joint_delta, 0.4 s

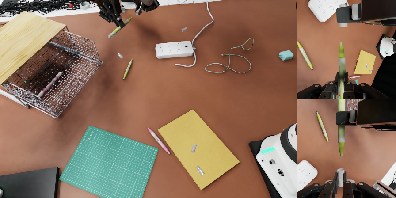R joints 10 20 27 -107 -7 149 -100, 588 -100 249, 26 29 -92, 60 69 39, 13. L joints -27 51 -12 -56 -34 94 15, 512 -19 246, -52 -48 -70, -46 -53 71, 12. Camera -133 -55 716, 53 -5 -85, -13 -99 -3

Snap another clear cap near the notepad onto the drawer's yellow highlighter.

R505504497500499510503487 L500500500500500500500488
